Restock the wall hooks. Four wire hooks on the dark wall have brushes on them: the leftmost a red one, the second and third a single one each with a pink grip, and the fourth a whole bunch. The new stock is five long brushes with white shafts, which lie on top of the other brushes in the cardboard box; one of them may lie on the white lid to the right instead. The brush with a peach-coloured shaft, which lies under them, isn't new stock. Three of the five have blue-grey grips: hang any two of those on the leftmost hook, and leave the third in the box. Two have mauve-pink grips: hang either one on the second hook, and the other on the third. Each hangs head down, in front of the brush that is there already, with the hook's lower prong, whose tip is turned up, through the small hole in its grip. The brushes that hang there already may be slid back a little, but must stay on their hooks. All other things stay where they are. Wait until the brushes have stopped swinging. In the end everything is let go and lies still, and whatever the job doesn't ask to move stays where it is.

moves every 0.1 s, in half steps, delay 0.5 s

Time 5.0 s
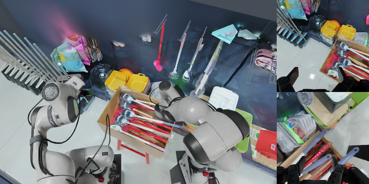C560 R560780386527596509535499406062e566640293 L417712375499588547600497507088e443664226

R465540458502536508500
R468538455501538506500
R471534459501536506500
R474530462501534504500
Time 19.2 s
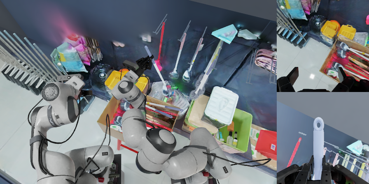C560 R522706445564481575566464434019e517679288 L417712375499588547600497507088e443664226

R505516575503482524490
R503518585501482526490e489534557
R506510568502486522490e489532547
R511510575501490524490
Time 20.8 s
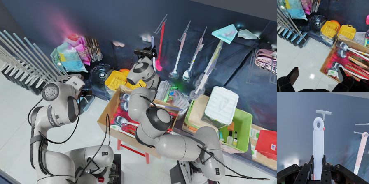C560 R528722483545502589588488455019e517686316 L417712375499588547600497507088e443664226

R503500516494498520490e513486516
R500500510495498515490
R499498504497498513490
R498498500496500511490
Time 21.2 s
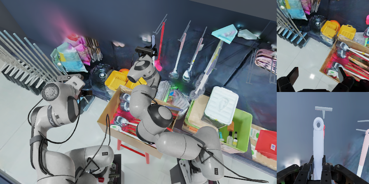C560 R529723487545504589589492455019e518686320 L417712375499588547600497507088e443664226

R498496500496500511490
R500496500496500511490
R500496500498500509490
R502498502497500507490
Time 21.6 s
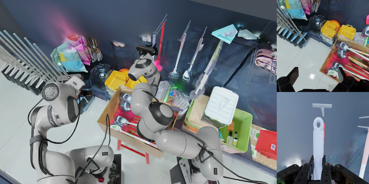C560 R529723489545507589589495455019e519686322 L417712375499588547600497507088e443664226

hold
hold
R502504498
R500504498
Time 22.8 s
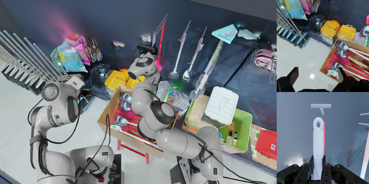C560 R529723489544511589590499456020e520684322 L417712375499588547600497507088e443664226

R512496508
R512494510
R509494513
R507494515
R500494512
R496494511
R492494510
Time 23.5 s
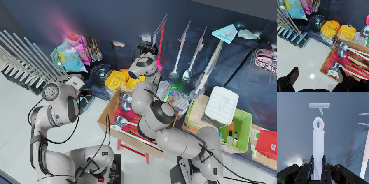C560 R530723490545511589589499455020e520684323 L417712375499588547600497507088e443664226

R490494510
R490494510
R493496507
R495498507
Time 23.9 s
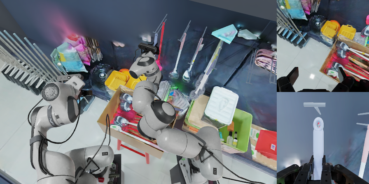C560 R532723491546511588589499454020e521684324 L417712375499588547600497507088e443664226

hold
hold
hold
hold
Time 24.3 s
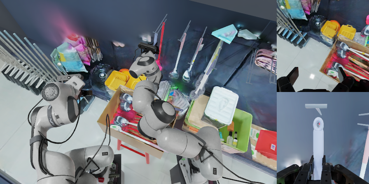C560 R531722491545511589589499455020e521684324 L417712375499588547600497507088e443664226

hold
hold
hold
hold
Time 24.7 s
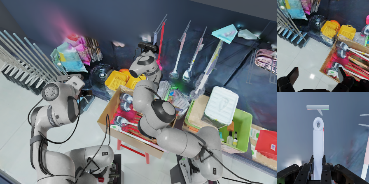C560 R531722492544511589589499455020e521684325 L417712375499588547600497507088e443664226

R503500504
R504502509
R504502511
R505504513
R507504513
R506506511
R504504509
R499504506
R497502505
R496502503
R496502503
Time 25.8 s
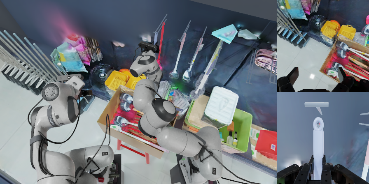C560 R532723493545512589589499455020e522684326 L417712375499588547600497507088e443664226

hold
hold
hold
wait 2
R502496502
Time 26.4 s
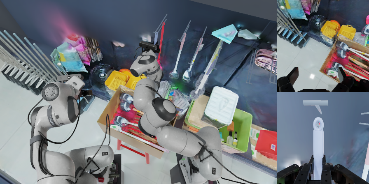C560 R532723494545512589589499455020e522685327 L417712375499588547600497507088e443664226

R502496500
R502496500
R502496500
hold
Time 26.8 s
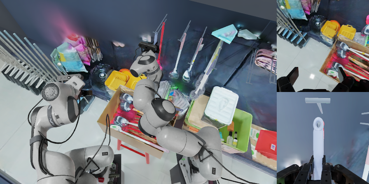C560 R532724494545511589589499455020e521685327 L417712375499588547600497507088e443664226

hold
hold
hold
hold
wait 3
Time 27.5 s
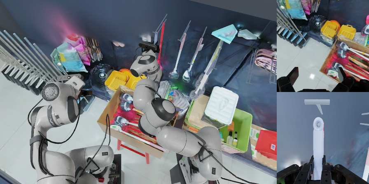C560 R532723495544511589589499455020e522685327 L417712375499588547600497507088e443664226

hold
R500500500
R498502502502500498490
R502506508
R503508516504500497490
R507508523
R508510531505500497490
R514508540505498497490
R516506548505498497490
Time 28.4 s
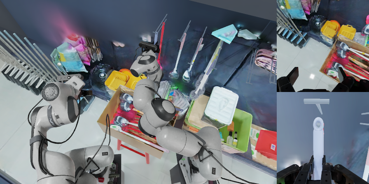C560 R533724495545511589589499455020e521686327 L417712375499588547600497507088e443664226

R521504555505498497490
R522502559505498497490
R523500561505498497490
R523500561
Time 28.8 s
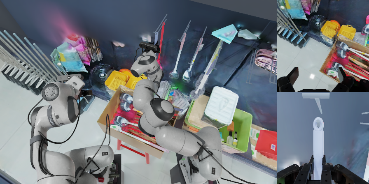C560 R534725496545509589589499455020e521688329 L417712375499588547600497507088e443664226

R517500552
R513502542504500499490e516528538
R504502530e511520526
R500500518
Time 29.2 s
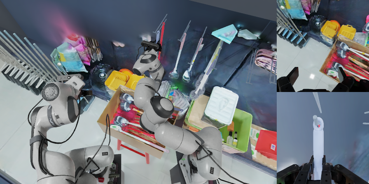C560 R538726503545506589589498455020e523693335 L417712375499588547600497507088e443664226

R498496513
R500496508
R502496508500500498529
R504496507500500498529
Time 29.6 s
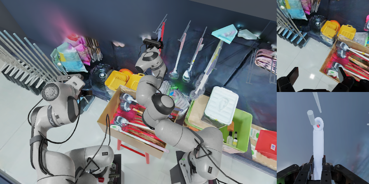C560 R541727509545505589589499455019e525696340 L417712375499588547600497507088e443664226

R504496507500500498529
R503498505500500498520
R503500504500500498510
hold
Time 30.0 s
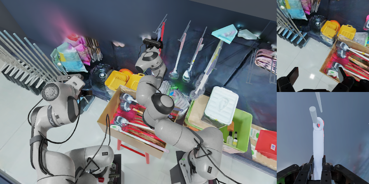C560 R540727510544504590590499456019e525698341 L417712375499588547600497507088e443664226

R494502491
R490502480
R479502457498502502500
R471502437
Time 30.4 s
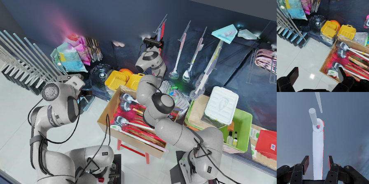C560 R541726511544503590590499456048e525698341 L417712375499588547600497507088e443664226

R470508412494508511500
R475514397492514520500
R486528393486522531500
R496544393479526539500
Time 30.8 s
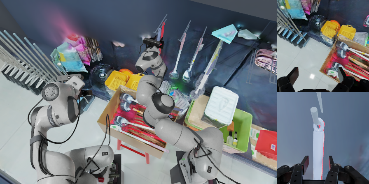C560 R539726511544503590590498456048e524698340 L417712375499588547600497507088e443664226

R505568395474528544500e512406447
R508582398471528547500e519410455
R509570416475522536500
R509576414476522533500
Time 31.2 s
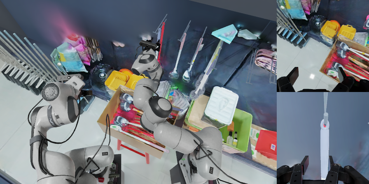C560 R533726503545505589589502455048e522696335 L417712375499588547600497507088e443664226

R508582411479522535500
R507578415480522533500
R503582407480522533500
R503586403483524534500
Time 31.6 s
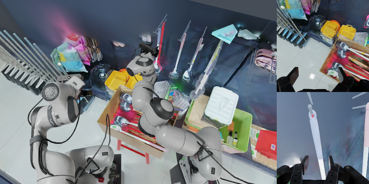C560 R532732493552519583582516445048e521689329 L417712375499588547600497507088e443664226

R503584403483524534500
R501586398484524534500
R503588393484526534500e512456467
R502586391484526534500
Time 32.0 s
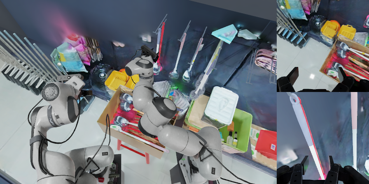C560 R533741487556532576573523436048e522684327 L417712375499588547600497507088e443664226

R501586387484528534500
R501586384484528532500
R501584384484528532500
R498580380484528532500
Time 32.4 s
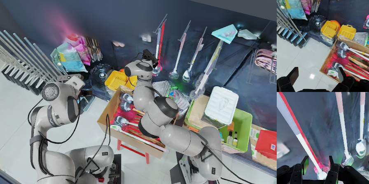C560 R533752479558544569563529428048e523681326 L417712375499588547600497507088e443664226

R497578376484530532500
R497576374484530532500e518454468
R496572370484530530500e517454466
R495570366484530530500
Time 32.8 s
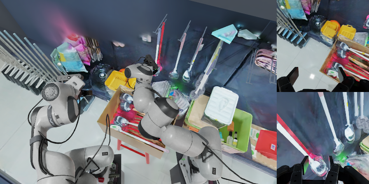C560 R534764468558557559548535419048e523679323 L417712375499588547600497507088e443664226

R493570367483530528500
R492566363483530528500
R494562360481532528500
R494558360481532528500
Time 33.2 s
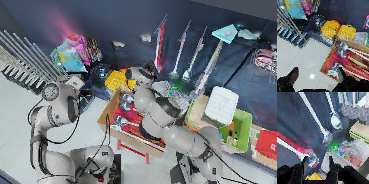C560 R534772459556566550534537414048e524677322 L417712375499588547600497507088e443664226

R491554357481532528500e532444469
R490550353481532528500e532444467
R489546355481532526500
R488544351481532524500
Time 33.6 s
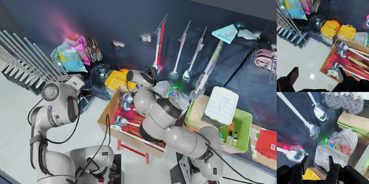C560 R534781447553574540518536409048e525674319 L417712375499588547600497507088e443664226

R488542349479534525500
R489536357481532524500
R491534355479534525500
R491530355479534525500
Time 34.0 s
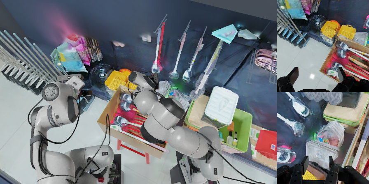C560 R534789433547584528498532405048e527670317 L417712375499588547600497507088e443664226

R490526363478532523500e543450481
R490524371478530521500e541454483
R490520382479528519500
R492518389479526517500
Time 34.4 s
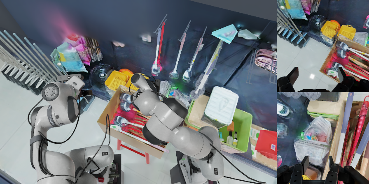C560 R533794422542589518483527405048e529667316 L417712375499588547600497507088e443664226

R493516397480524514500
R492512412484516509500
R493510418484516509500
R494510422484516509500
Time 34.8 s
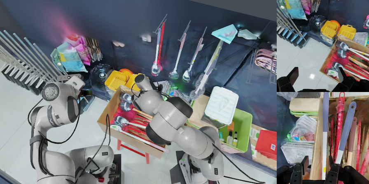C560 R533798411534594506467518408048e533663315 L417712375499588547600497507088e443664226

R496512421484518509500
R497512423482518510500
R495510425484516509500
R495508427484516509500
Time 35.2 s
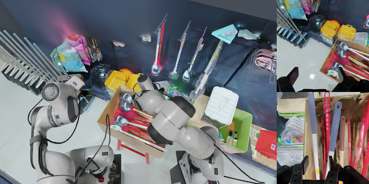C560 R533799405529596500458513410048e535661315 L417712375499588547600497507088e443664226

R494508430484514509500
R492506432485512507500
R493504436487508505500
R492502440487506505500
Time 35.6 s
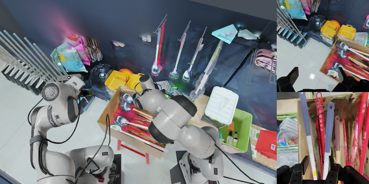C560 R533801402526597495452508413048e536660315 L417712375499588547600497507088e443664226

R492502440489504504500
R492502440489504504500
R492502442488504502500
R492500451490504502500
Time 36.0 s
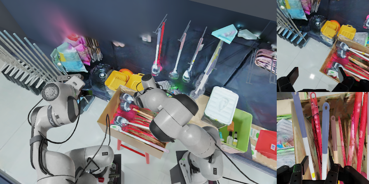C560 R533801400522597492447505415048e537659317 L417712375499588547600497507088e443664226

R496498468494502501500
R499496484
R505496495
R507498503
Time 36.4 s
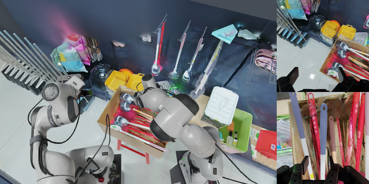C560 R533802398522597490446503416048e538659317 L417712375499588547600497507088e443664226

R507500505
R506502507
R503502505
R503502505
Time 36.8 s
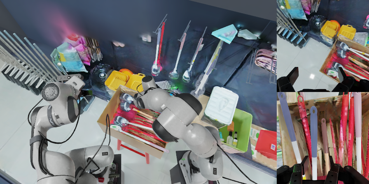C560 R532802392519597486445499417048e540657316 L417712375499588547600497507088e443664226

R501502504
R501502504
R501502504
R501502504
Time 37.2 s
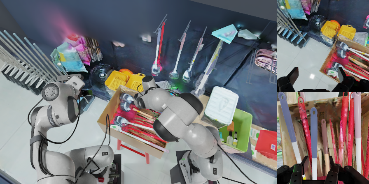C560 R532801392520597486445499416048e541656316 L417712375499588547600497507088e443664226

R509506502
R516510501503500495500
R536524497508498490491
R554534493511496485491
R558546492513496485490
R552550493514496487500
R538544498513496491500
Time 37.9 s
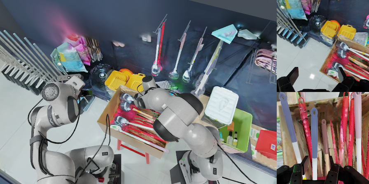C560 R533802392520597486445499416048e540656316 L417712375499588547600497507088e443664226

R525540501509496494500
R515538503508498498500e467528497
R509534504506500501500e471528498
R505532505506500501500
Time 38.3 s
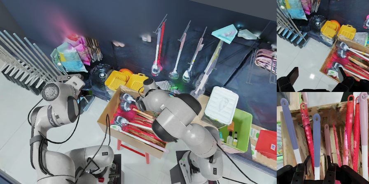C560 R540806391526596488446505416036e538658316 L417712375499588547600497507088e443664226

R506530507506498501500
R504528507505496503500
R504528509505496503500
R502524510505496505500
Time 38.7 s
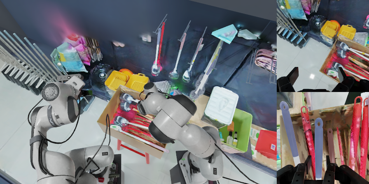C560 R543810390529595490447508416036e536660316 L417712375499588547600497507088e443664226

R502522512505496505500
R502518510503496505500
R502516510503496505500
R500512510503498505500
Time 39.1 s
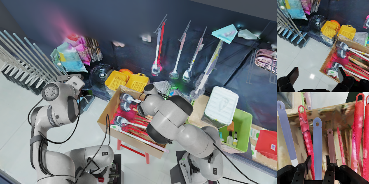C560 R544814389531595491446509416036e533663316 L417712375499588547600497507088e443664226

R500510510503498504500
R498510511505498503500
R498510511505496503500
R498508509
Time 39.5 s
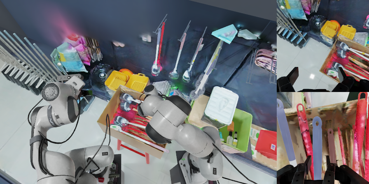C560 R545816389531595491446509416036e532664317 L417712375499588547600497507088e443664226

R501506506
hold
hold
hold
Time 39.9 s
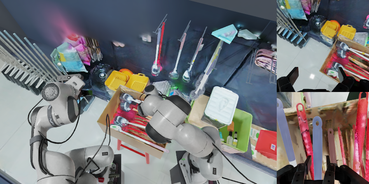C560 R545816389530595491446509416036e532664317 L417712375499588547600497507088e443664226

hold
R498498498
R498498498
R498498498
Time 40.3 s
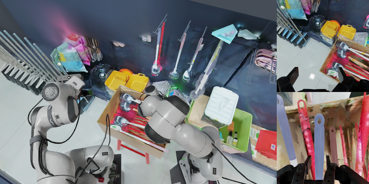C560 R545817390529595493448510415036e531665317 L417712375499588547600497507088e443664226

R498498498
R498498498
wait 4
R502498498500502500464
R502498498500502500464
R502498498500502500467
R502498498500502500477
R502498498500502500481
R502498498500502500481
R502498498500502500481
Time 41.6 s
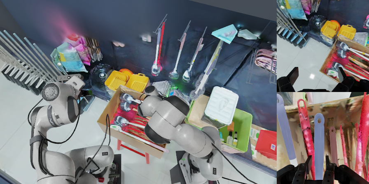C560 R545817390529595493448510415028e531666317 L417712375499588547600497507088e443664226

hold
R500486500498500498490
R496476503495500495490
R491450508491500487490
R484426513488498482490
R477400525485496475490
R472386532483494469490
R466374546482492463490e478518482
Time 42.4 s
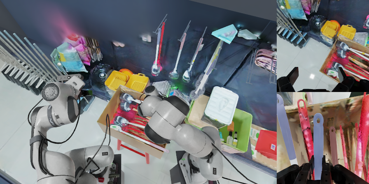C560 R545817390530595493447510416019e531665316 L417712375499588547600497507088e443664226

R464366554483490459490e467534490
R461366567486486454490
R461370579490482449490
R458376586493478446490
